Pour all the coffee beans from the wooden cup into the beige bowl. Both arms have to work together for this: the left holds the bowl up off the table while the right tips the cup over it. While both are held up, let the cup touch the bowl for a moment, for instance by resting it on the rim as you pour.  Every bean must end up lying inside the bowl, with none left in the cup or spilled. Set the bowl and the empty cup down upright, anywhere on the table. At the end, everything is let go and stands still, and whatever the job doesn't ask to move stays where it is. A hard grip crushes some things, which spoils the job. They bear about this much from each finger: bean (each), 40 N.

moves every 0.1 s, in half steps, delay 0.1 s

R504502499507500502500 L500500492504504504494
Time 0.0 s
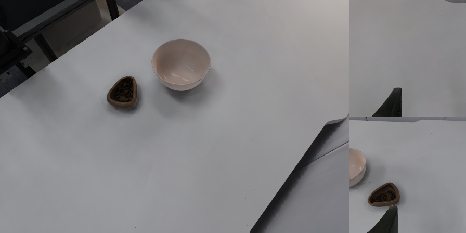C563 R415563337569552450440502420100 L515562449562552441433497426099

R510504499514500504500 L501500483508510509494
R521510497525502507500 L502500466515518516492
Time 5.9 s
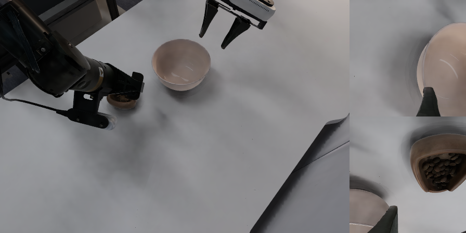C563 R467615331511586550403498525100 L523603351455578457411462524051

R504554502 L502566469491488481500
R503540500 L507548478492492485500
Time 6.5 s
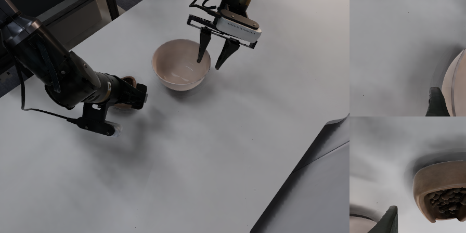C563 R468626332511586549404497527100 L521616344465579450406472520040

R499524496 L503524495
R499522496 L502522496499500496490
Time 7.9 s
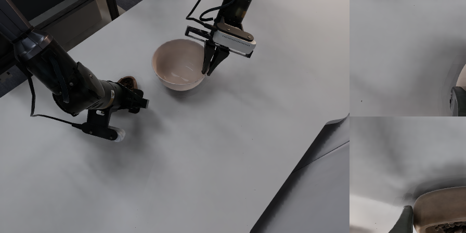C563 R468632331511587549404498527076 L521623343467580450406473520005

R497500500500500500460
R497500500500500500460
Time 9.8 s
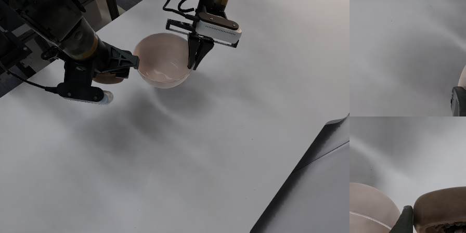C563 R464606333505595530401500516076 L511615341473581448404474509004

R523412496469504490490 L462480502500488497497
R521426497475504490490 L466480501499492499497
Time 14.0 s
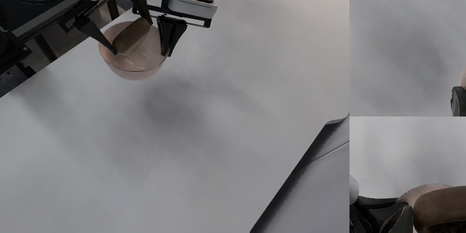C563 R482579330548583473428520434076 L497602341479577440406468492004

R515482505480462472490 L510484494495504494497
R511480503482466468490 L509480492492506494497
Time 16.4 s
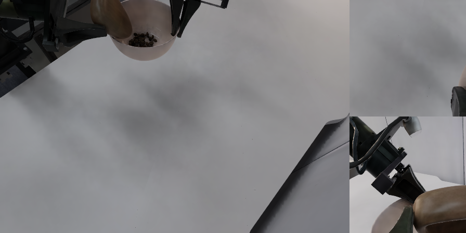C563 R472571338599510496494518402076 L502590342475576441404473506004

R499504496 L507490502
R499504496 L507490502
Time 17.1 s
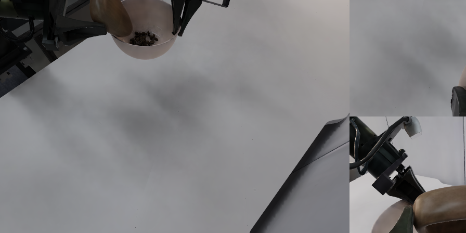C563 R472570339600508496495518402076 L503589343474576441404473507004

R499508496 L506496500
R499510496 L506496500
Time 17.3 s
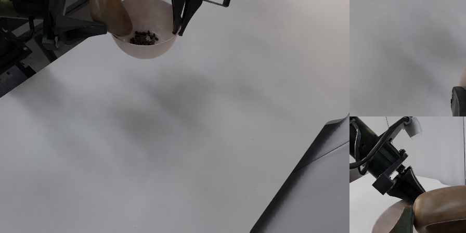C563 R472570339600508496495518402076 L503589342474576441404473507004

R499508496 L503496500
R504504483502508509490 L505516506504504499497
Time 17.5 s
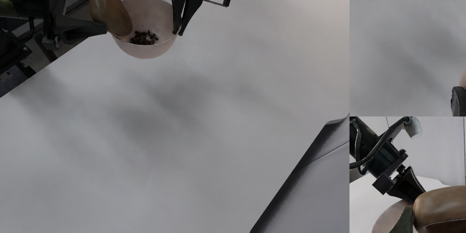C563 R472570339600508497495518402076 L503589343474576441404473507004

R509500471502514511490 L506536510509506498497
R511506455509522522490 L508550515510510496497
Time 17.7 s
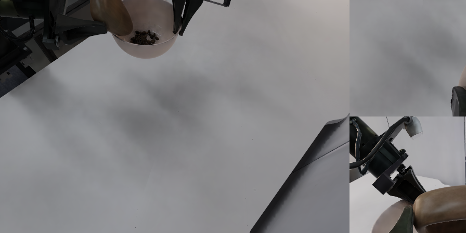C563 R472570339600508497495518402076 L503589343474576441404473507004

R510516443512530529490 L506564519512514495497
R504532451518530535490 L502554517510514496497
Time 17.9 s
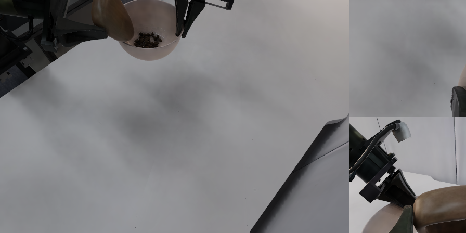C563 R473570334598515489487519403076 L505592344474578443404474510004

R499542466522524537490 L495544512509512498496
R498536483521518532490 L490538509507510502497
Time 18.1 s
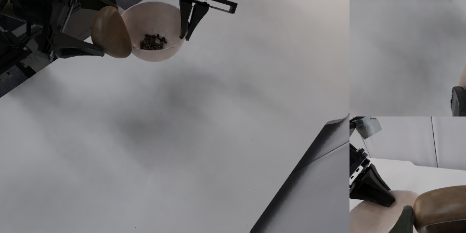C563 R473576329594529480473522406076 L507595345473579445404476513004

R499526490522516528490 L487538506507510502497
R500524494523516525490 L486536505505508503497
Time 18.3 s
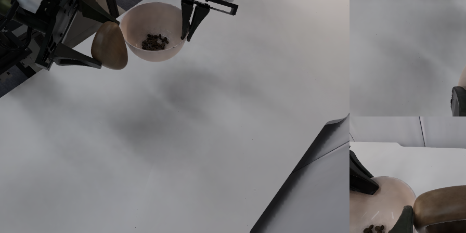C563 R471581327588541477465524410076 L507596346472580447404477515004

R497524497525514526490 L484532503505506503497
R497524500525514526490 L484528501504506504497
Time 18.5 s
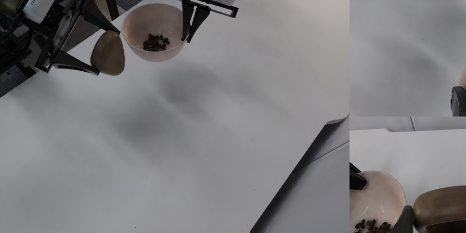C563 R471584326584549475459526413076 L508597346471580448404477517004

R497528503525514526490 L483528502504506504497
R497530508525512528490 L484528501504506504497
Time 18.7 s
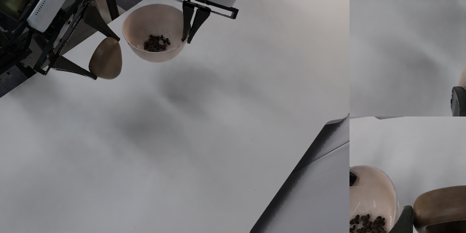C563 R469587325578558475452529417076 L508598346471580448404477519004

R497530508525512528490 L483528499504506504497
R497530511525512528490 L482530500504506504497
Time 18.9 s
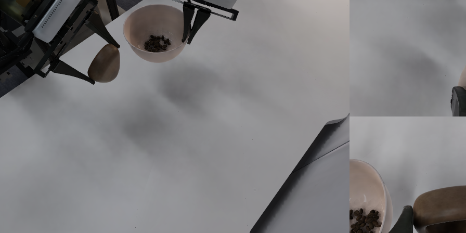C563 R468591325571567476444531423076 L508599347470580449405477520004

R496528514527514527490 L482530500504506504497
R496528514527514527490 L482528500504506504497
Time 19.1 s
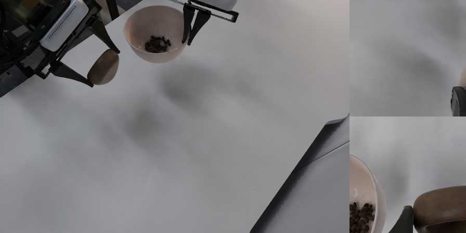C563 R466595325563575479438531428076 L508600347469580449405477522004

R495528512527512527490 L483528502505504506497
R495526515527512527490 L484528501505504506497
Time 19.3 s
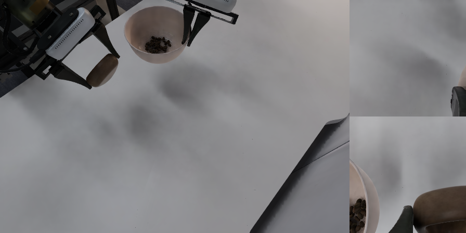C563 R464599326552584484431531435076 L508601347468580450406477524004

R495526515527512527490 L484528501504504504497
R494526514528514529490 L482530500504504504497
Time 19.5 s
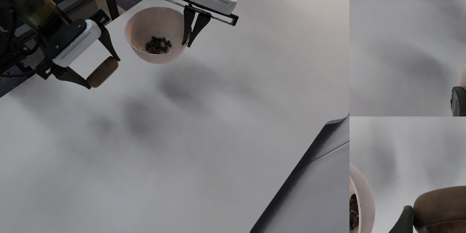C563 R463602328544589490425530441076 L508602347467580450406477525004

R492526512530516527490 L482530500504506504497
R492524515530516527490 L482530500504506504497
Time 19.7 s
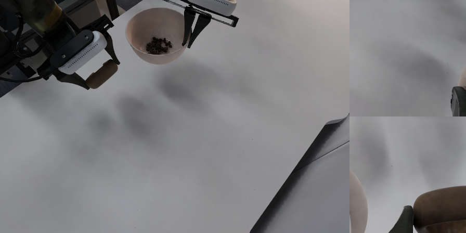C563 R462604329537593494422528444076 L508602347467580451406477526004

R492524515530516527490 L483530502504504504497
R494526514530516527490 L482530500504504504497
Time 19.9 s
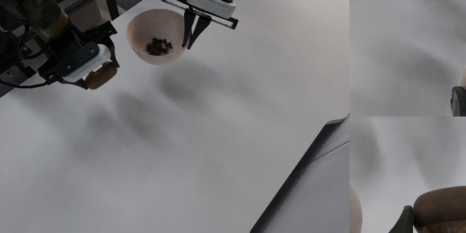C563 R461607330529596501417526451076 L508603347466580451407477527004

R492526512530516527490 L482530500504504504497
R492526512530516527490 L482532500505504506497
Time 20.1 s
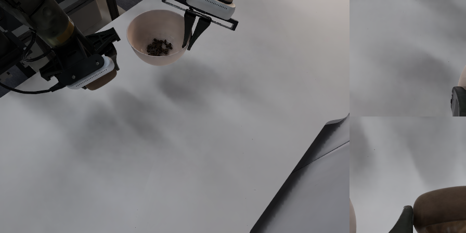C563 R459611332519598511412522459076 L508604347465580451407477529004

R492526512530516527490 L483532499504504507497
R494528514531516529490 L483532499502504506497
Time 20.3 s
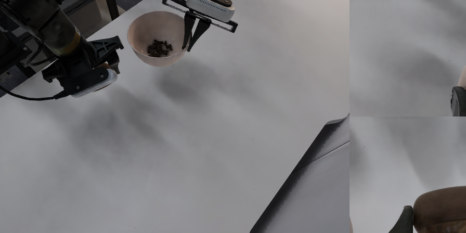C563 R458613333512597519408518465076 L508605347464580452407477530004

R494530514531516529490 L482532498502504506497
R495532510531516529490 L482536498504504504497
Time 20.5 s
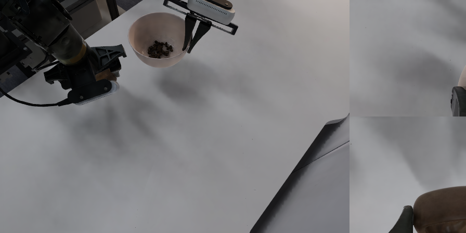C563 R457616333507597525406515469076 L508606347464580452408476530004

R498534507531518529490 L483542499504504504497
R501538501527516524490 L484554501505504503497
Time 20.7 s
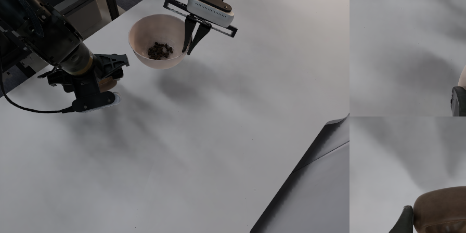C563 R456620335499593537403508477076 L508608347463579452408476532004

R504538499520512520490 L484558501505506503497
R504534499515508514490 L484558501505504503497
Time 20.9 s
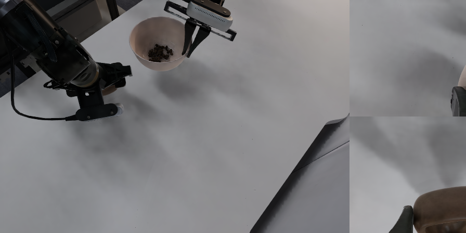C563 R456623335494590544402503482076 L508611347461580453409476533004

R504524499511506509490 L485550498
R504518499505504506490 L486542496504502502497
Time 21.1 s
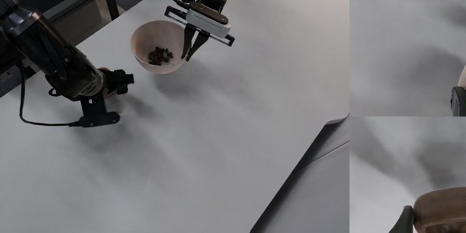C563 R456626335493588548401500484076 L508614347461580455410475535004

R504514499 L486538494503502500497
R504514499 L486538494503504500497
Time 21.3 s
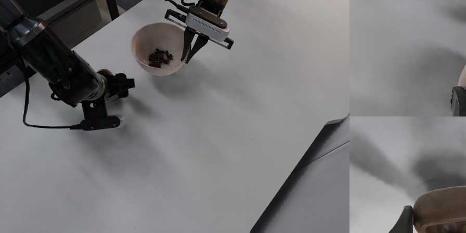C563 R456629335492586550401498487076 L508616347460580455410475536004

R504514499 L485538495
R507514496 L486538496503502503497
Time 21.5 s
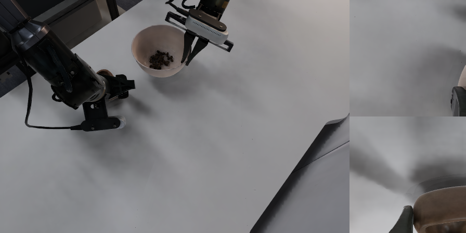C563 R456630335491585551401497487076 L508618347460580456411475537004

R507516496495498497490 L483538496503502503497
R506512495495498497490 L485532498
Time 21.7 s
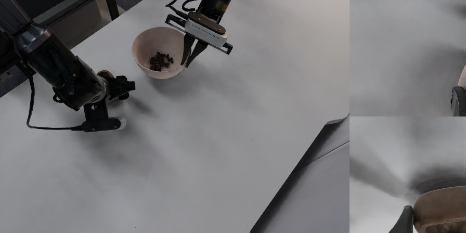C563 R456631335491585551401497487076 L508619347459580456411475538004

R506506495 L485524498
R503504497 L487520498
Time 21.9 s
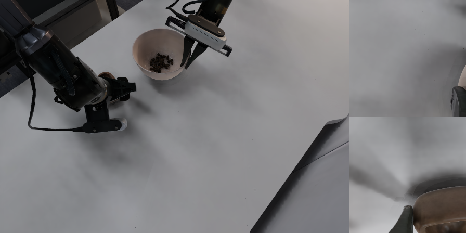C563 R457632335492586551401498487076 L508620347458580456411475539004

L487520498
L486520499
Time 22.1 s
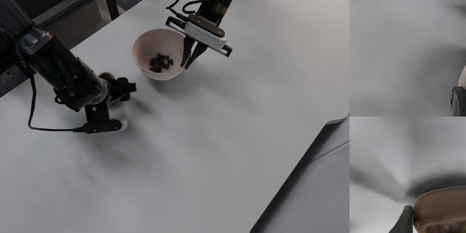C563 R457632335492586550401498487076 L508620347459580456411475539004

L486520499
L489516499
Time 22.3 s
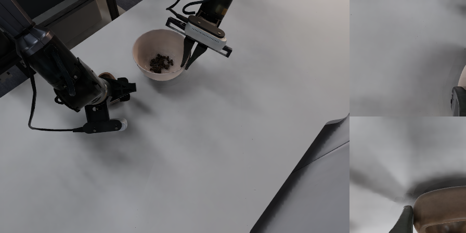C563 R457632335492586550401498487076 L508621347458580456411475539004

L489510499
L490506501
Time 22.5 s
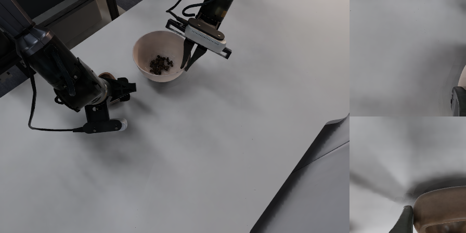C563 R457632335492586550401498487076 L507622346459580457411475538004

L493502501
L496502501
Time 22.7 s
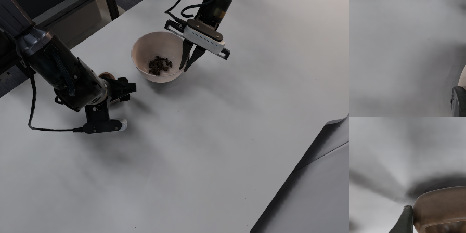C563 R457632335492586550401498487076 L507622346458580457411475538004

L497502503
hold
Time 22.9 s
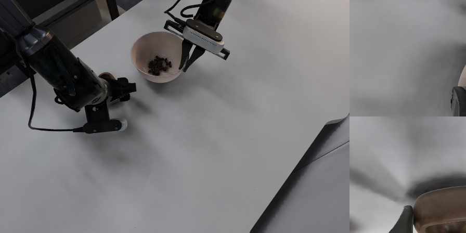C563 R457632335492586550401498487076 L506622346458580457411474538004

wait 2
R501500499500500500524 L500502503500500500540
R501500499500500500524 L500500500500500500540
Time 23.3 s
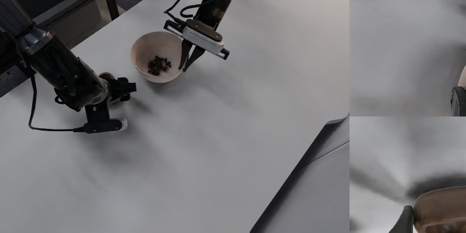C563 R457632335492586550401498487078 L506622346458580457411474538009

R500482500500500500519 L504484504500500500535
R497462503 L508466509500500500515
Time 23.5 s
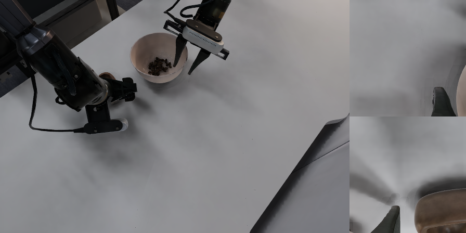C563 R457632334492587549401499487096 L506623346458580457411474538034

R498436504500500500500 L515438516501502501500
R497414505 L517418525503504503500
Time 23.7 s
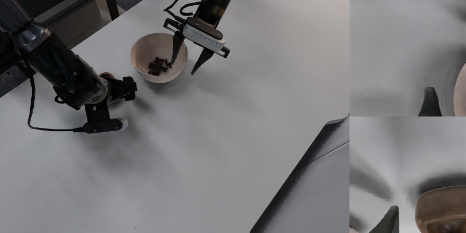C563 R457631334493587549401499487098 L506621346459580456411474537049

R495410507497502497500 L518408538508508509500
R493414507495504494500 L517404543512510513500
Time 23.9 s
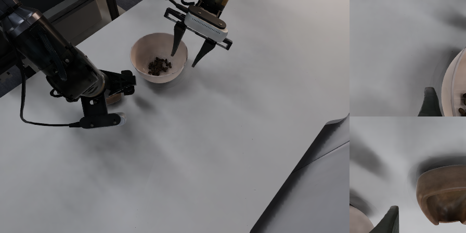C563 R458624334494588547401500487098 L507613348457579457412472537049

R490432509495504494500 L515418541512510513500
R485450513497504497500 L513434539512508511500
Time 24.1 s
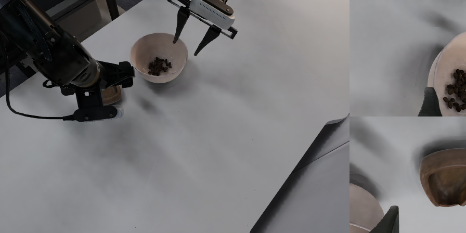C563 R459618333497589545401503488098 L508608350454579460413468538049

R485470513 L510460526508506506500
R484484512 L506478516504504502500
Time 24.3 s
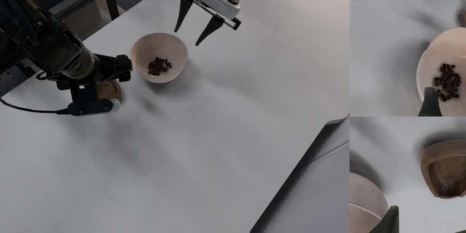C563 R459613333500591542401505489098 L508601353449578464416463538049

R485490510 L508488509
R487492512505498503500 L508492506
